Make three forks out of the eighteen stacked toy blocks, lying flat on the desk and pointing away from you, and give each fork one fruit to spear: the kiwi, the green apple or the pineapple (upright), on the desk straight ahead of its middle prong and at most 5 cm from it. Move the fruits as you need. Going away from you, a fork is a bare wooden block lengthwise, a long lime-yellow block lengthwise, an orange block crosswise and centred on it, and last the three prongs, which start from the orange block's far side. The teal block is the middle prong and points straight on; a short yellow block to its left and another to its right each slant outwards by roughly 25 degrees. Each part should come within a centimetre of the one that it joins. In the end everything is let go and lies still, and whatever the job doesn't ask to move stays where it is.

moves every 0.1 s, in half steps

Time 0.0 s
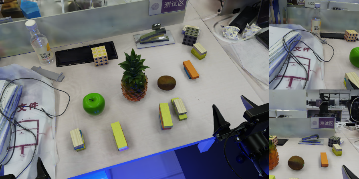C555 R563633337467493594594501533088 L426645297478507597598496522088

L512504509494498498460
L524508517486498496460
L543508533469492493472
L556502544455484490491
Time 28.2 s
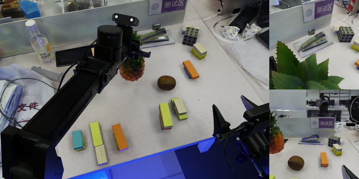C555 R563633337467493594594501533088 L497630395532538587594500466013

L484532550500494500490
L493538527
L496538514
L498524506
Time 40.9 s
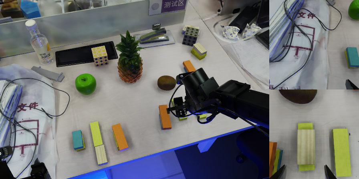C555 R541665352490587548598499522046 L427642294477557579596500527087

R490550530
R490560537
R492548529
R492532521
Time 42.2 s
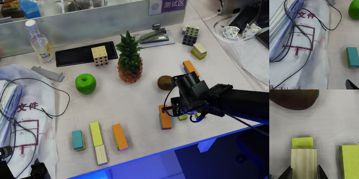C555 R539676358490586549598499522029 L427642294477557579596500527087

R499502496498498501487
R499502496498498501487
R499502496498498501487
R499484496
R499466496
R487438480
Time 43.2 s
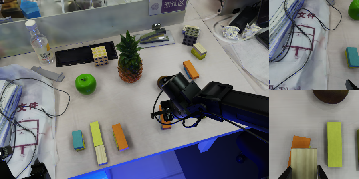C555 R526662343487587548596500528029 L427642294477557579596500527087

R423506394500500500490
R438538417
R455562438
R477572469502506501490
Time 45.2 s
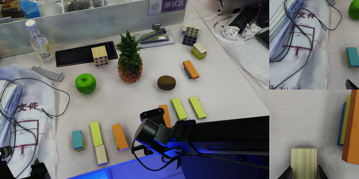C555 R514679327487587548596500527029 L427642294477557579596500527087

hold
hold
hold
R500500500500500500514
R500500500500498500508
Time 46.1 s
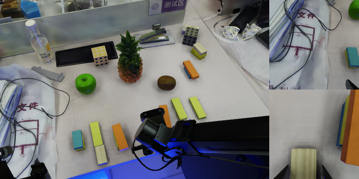C555 R514679327487586548596499528037 L427642294477557579596500527087

hold
R501486490
R503472482
R517442478498506499509
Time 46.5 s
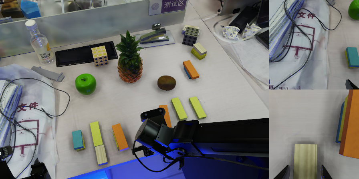C555 R514675325486587548596500528039 L427642294477557579596500527087

R529420479499514498509
R546418498501522498506
R560430516499526496500
R556454530499522496500
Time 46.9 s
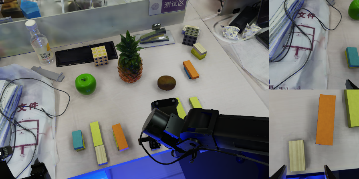C555 R522661326491586550599500516045 L427642294477557579596500527087

R547472534499516496500
R526496526499508498500
R510510517499504498500
R498512506
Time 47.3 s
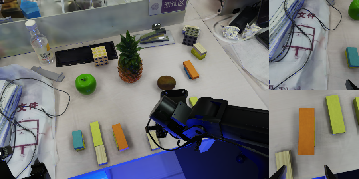C555 R526659331496586551600499510045 L427642294477557579596500527087

R498508499
R499504498
R499504498
R498504499
R498504499
R499504498
R499504498
R499504498
R497504497
R499504498
R499504498
R497504497
R499504498
R499504498
R499502498
R499502498
R499504498
R499504498
R499502498
R499502498
R499504498
R499504498
R499502498
R499502498
R496520507
R496538515
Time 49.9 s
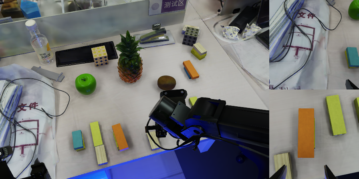C555 R527662332496586551600499509045 L427642294477557579596500527087

R495556526
R491562533
R490550528
R490534520
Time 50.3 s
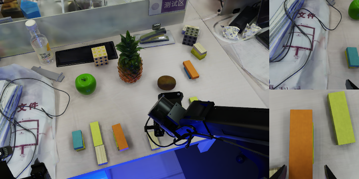C555 R526672338497587550600498509045 L427642294477557579596500527087

R492516508499498502496
R494508500
R497504497
R497504497
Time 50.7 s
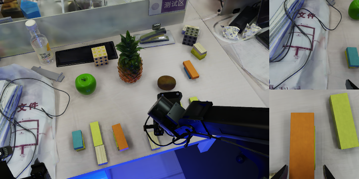C555 R526672339496586550600499509042 L427642294477557579596500527087

R497504497
R497504497
R497504497498500501473
R497504497498500501473
R499502498499500502484
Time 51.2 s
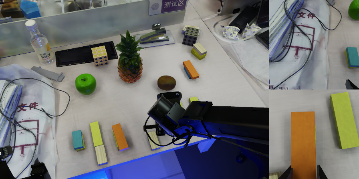C555 R526673338496586550600499510028 L427642294477557579596500527087

R499502498500500500488
R499502498498500499488
R499504498498500499488
R499486498
R496468499
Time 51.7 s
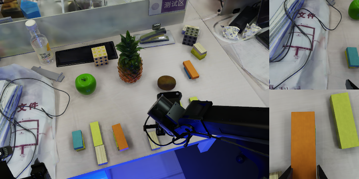C555 R526671339496587550600499510028 L427642294477557579596500527087

R470456504500482500490
R444452509500466500490
R406472516498430499490
R387494519499404498490
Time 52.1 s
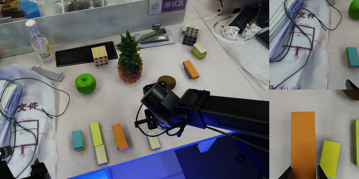C555 R513665341482587546593499537028 L427642294477557579596500527087

R383508520501388498490
R383506518502384501490
R385506518504382501490
R389506513504380501490
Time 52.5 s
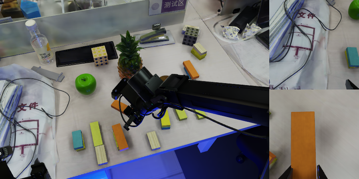C555 R492667346457587524548499588028 L427642294477557579596500527087

R391510512502382501490
R393514506500386500490
R409522500498408499490
R427528494496428499490
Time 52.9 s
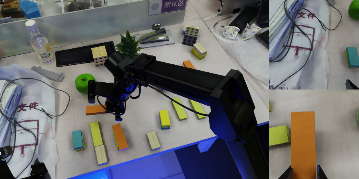C555 R472671351452587496487498599028 L427642294477557579596500527087

R458538488496458499490
R480548482494476500490
R493536479495490503490
R495524480496494505490
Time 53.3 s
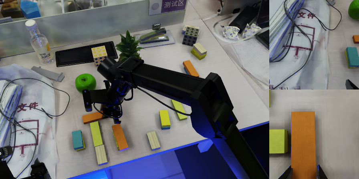C555 R469680349454588488474500596028 L427642294477557579596500527087

R494506484496498505490
R497498489
R497500487
R497500487
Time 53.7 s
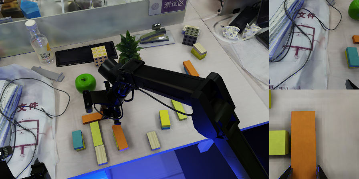C555 R469680349453587488473499596028 L427642294477557579596500527087

R497500489
R497500489
R497498487
R497498487
R497500487
R497500489
R497498489
R497500487
R497500487
R497498489
R497498489
R497500487
R497500487
R497500489
R497498489
R497498487
R497500487
R497500489
R497500489
R497500489
R497498489
R497500487
R498500485
R496500484
R496500484
R498500485
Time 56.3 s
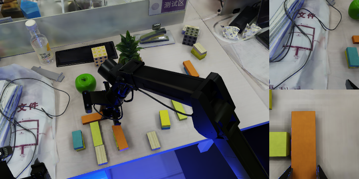C555 R468680349452587488473498596028 L427642294477557579596500527087

R500500485
R499500487
R499500487
R500500485
R500500485
R499500487
R499500487
R499500487
R499500487
R499500487
R500500485
R499500487
R499500487
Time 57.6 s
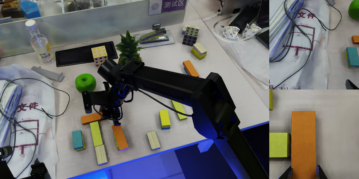C555 R468680348452587488473498596028 L427642294477557579596500527087

R501500488
R501500490
R501500490
R501500490
R501500490
R501500490
R500500492
R500500494
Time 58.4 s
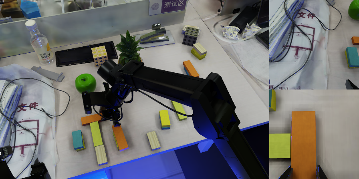C555 R468680347453587487473500596028 L427642294477557579596500527087

R501500496
hold
hold
R501500498500498500514
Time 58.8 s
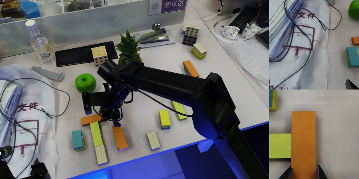C555 R468680347453587487473500596029 L427642294477557579596500527087

R500498500500498500509
R500498500500500500505
R497496503
R495496505
R495496505
R504480509
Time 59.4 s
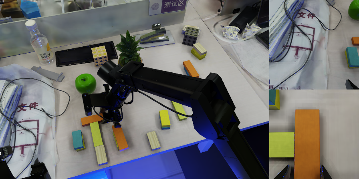C555 R469681346454588485473502596037 L427642294477557579596500527087

R513464512
R550444514501518502510
R580428518503536505510
R608438521505566505506
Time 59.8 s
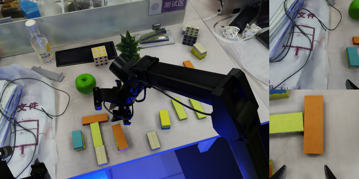C555 R481672346453588491487503599046 L427642294477557579596500527087

R626456524507588504500
R637470523505606504500
R636474525507616504500
R638476525507620504500
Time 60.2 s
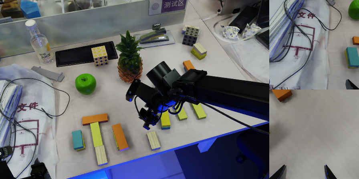C555 R508667346459588522548501588046 L427642294477557579596500527087

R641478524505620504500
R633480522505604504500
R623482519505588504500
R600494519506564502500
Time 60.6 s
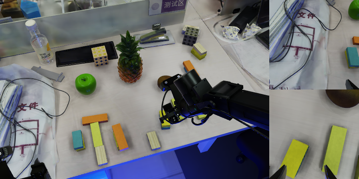C555 R533665347478588543589500545046 L427642294477557579596500527087

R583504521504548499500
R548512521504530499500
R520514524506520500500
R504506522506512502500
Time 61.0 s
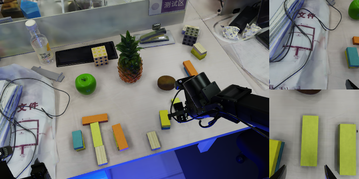C555 R541668348486588545596500529046 L427642294477557579596500527087

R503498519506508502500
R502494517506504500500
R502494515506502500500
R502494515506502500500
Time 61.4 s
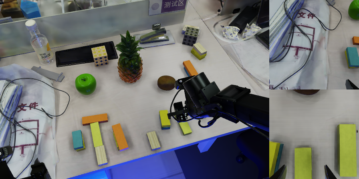C555 R541668349486588546596500528046 L427642294477557579596500527087

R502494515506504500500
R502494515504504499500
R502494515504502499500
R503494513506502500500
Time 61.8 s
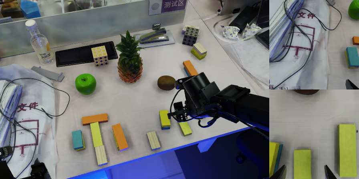C555 R541668349487588546596500528046 L427642294477557579596500527087

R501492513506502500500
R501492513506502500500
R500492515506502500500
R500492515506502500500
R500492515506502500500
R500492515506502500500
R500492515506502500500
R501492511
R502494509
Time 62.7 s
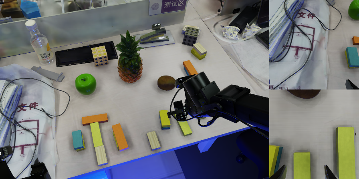C555 R541667350487587548596500527046 L427642294477557579596500527087

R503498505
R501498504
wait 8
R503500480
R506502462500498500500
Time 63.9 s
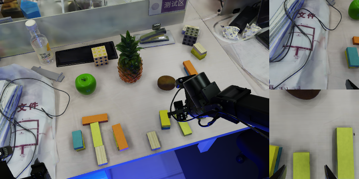C555 R541667349487586549596499528046 L427642294477557579596500527087

R511502439498496499500
R513504429498496499500
R511504439
R510506457498498499500
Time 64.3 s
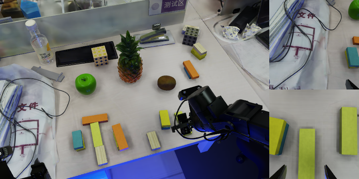C555 R542667338485586549595499531046 L427642294477557579596500527087

R506506477
R506504487
R504504495
R504504495
R504504495
R504504495
R504504495
R504504495
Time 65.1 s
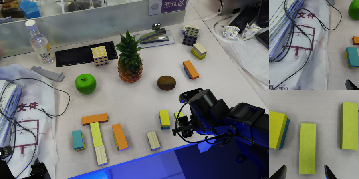C555 R543667336485586548595499531046 L427642294477557579596500527087

R503504497
R503502497
hold
hold
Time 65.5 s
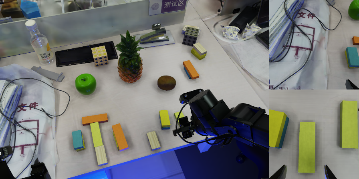C555 R543667336485586548595499531046 L427642294477557579596500527087

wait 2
R497518510
R493534519
R488550530500502500500
R484556537
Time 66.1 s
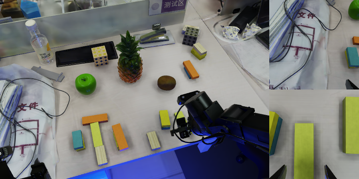C555 R543675339487587547596498529046 L427642294477557579596500527087

R485546533
R485530525
R488510513503498505495
R492504506501498502495
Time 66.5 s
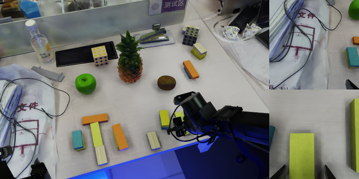C555 R541680343487587548596499529043 L427642294477557579596500527087

R495500503
hold
R496498501
R496498501
R496500501499498502474
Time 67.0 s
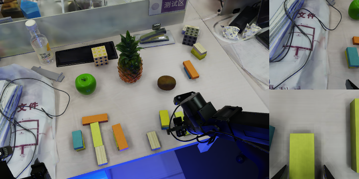C555 R541680343487587548596499529036 L427642294477557579596500527087

R498500501499498502474
R496498501499498502485
R496500501499498502488
R496500501499498502488
R496498501499498502488
R496480501
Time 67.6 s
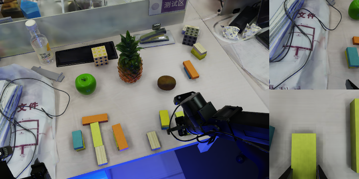C555 R541680343487587548596499529028 L427642294477557579596500527087

R496462501
R484430504
R472412503
R445428504
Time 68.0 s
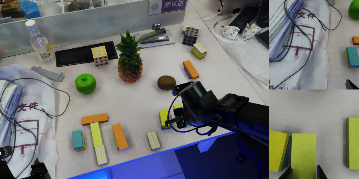C555 R537667344485586548595500530028 L427642294477557579596500527087

R426458505
R403502507498504499490
R389524511498506499490
R397538513
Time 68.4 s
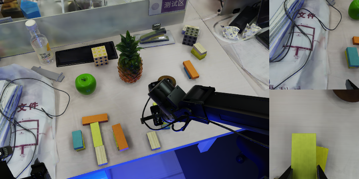C555 R518668345487588546595498530028 L427642294477557579596500527087

R411536515503506503490
R447542512503504503490
R471548509
R489540501
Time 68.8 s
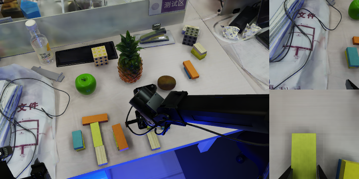C555 R509677346487587547596499528028 L427642294477557579596500527087

R498530493
R497512495
R496502501
R496498505
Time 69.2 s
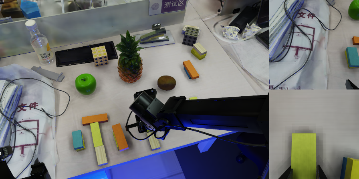C555 R509679345487587547596499528028 L427642294477557579596500527087

R497498503
R497498503
R497498503
R497498503
R497498503
hold
hold
R497498503
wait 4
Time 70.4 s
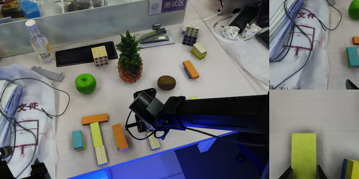C555 R509679345487587548596499528028 L427642294477557579596500527087

R500500500500500500514
R500500500500500500509
R500500500500500500505
hold
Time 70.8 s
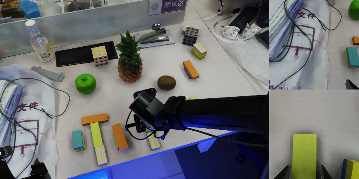C555 R509679345487587548596499528037 L427642294477557579596500527087

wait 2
R503484490
R505468481
R499444452500498500510
R488426430500498500510
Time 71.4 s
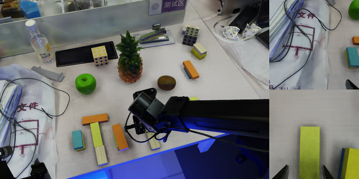C555 R508672340486586548596500529043 L427642294477557579596500527087

R466428404498496499506
R455438392499496498500
R456454397497496497500
R462462411499498498500
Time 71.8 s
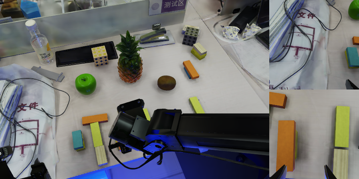C555 R497660321482586547594501534046 L427642294477557579596500527087

R470482434
R473492449499500496500
R485508479
R494518498
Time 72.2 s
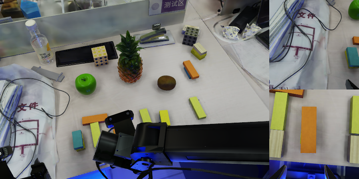C555 R491659312482587547594500535046 L427642294477557579596500527087

R502514507
R503506505
R505504504
R505504504
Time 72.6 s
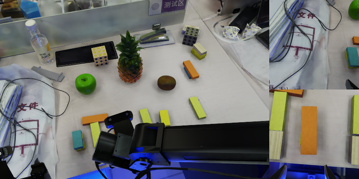C555 R491660313483587547594500535046 L427642294477557579596500527087

R505502504
R505502504
R505502504
R505502504
R505502504
R504502501
R504502499
R504502499
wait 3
R498518508
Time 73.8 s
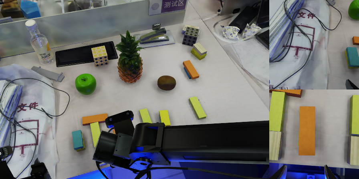C555 R492661313483587547594499534046 L427642294477557579596500527087

R493534517
R486552529
R483560533
R482548526
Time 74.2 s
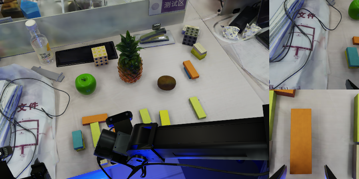C555 R491670319485587548594497533046 L427642294477557579596500527087

R483534516
R486514505499498504495
R492506500498498501495
R495502496
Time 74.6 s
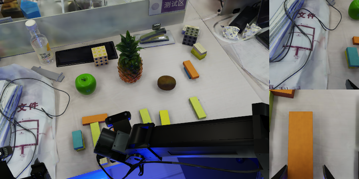C555 R490673320485586548594498533042 L427642294477557579596500527087

R495502496
R495500496
R495500496
R497500497498498501474
R497500497498498501474
